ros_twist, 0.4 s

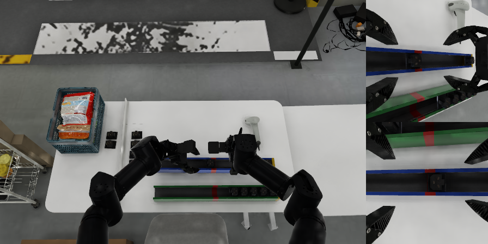R 489 -220 67, 0 0 -100, 100 -5 0, 94. L 496 -63 75, 0 -62 -78, -100 5 -3, 71. Camera 70 6 1362, 45 0 -90, -4 -100 -1

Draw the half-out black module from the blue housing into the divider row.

right_twist: {linear: {x: -0.003, y: -0.069, z: -0.023}, angular: {x: 0.01, y: 0.00, z: 0.01}}
right_gripper: {position: 0.094}
left_twist: {linear: {x: 0.000, y: -0.069, z: -0.003}, angular: {x: 0.02, y: -0.04, z: 0.02}}
left_gripper: {position: 0.072}
